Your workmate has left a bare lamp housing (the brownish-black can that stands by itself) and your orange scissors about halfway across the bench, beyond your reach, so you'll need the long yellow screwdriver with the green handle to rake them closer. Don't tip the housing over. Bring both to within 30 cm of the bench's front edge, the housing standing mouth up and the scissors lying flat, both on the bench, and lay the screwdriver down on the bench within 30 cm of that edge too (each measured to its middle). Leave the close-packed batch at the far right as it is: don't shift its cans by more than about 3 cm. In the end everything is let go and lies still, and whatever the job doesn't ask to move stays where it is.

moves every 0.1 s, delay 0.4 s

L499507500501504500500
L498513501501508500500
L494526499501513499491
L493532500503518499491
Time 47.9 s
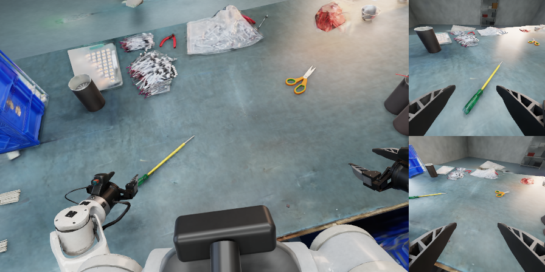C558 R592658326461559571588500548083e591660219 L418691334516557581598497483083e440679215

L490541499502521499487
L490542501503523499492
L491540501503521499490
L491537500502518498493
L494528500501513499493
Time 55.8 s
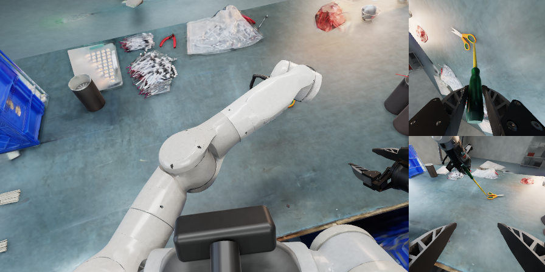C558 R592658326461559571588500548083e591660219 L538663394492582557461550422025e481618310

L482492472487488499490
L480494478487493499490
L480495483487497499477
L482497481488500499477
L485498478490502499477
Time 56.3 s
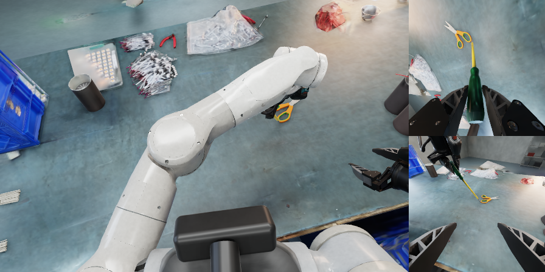C558 R592658326461559571588500548083e591660219 L531658375485595529485527405024e477602310

L487500467494502500490
L489501457497502501490
L493501450498503500490e470476496
L493501449e482458482
L490501450
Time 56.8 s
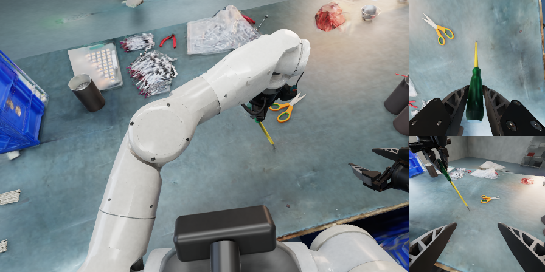C558 R592658326461559571588500548083e591660219 L522657364487599511488509401024e469589309

L486501451
L485501451e499458466
L487501452e500465467
L488501453
L489502454
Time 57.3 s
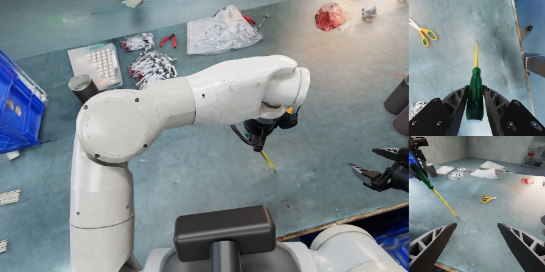C558 R592658326461559571588500548083e591660219 L519657339489599509486508401024e458572301

L492494473e501481475
L493487494e504483476
L491478505
L491473503
L495482502
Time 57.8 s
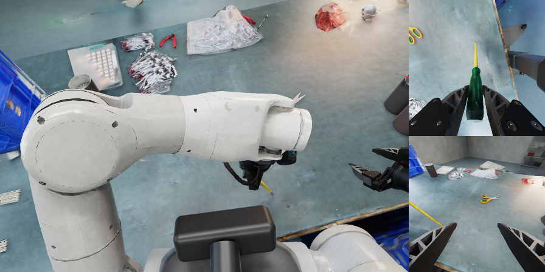C558 R592658326461559571588500548083e591660219 L515657319488599510485508401024e456559289

L499494501e503495491
Le506497494
hold
hold
hold
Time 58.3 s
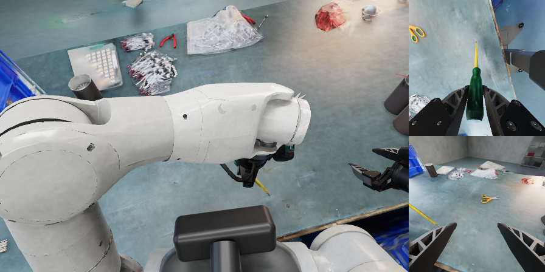C558 R592658326461559571588500548083e591660219 L511648318488599510485508401024e455553280

hold
L504501509502500500490
L508502519504499500490
L514503533506499500490e524504501
L517504541508499499490e529506501
L519503546510499499490
L520504547510498499490
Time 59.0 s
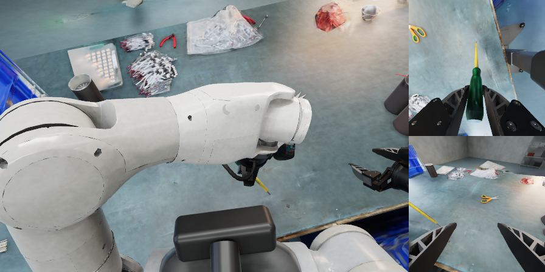C558 R592658326461559571588500548083e591660219 L512648322487598512485510402024e459553279

L520507547510499499490
L520506548510499498490
L521507548510499498490
L521508548510499499490
L520509547509499499490
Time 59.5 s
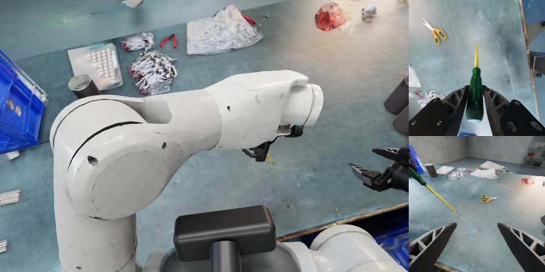C558 R592658326461559571588500548083e591660219 L522651344487595527487525404024e472559284

Re500500500 L512504528506499499490e505520517
Re500500500 L504499510e493509514
Re500500500 L502499501e491504509
Re500500500 Le493504508
L509504518503499499490
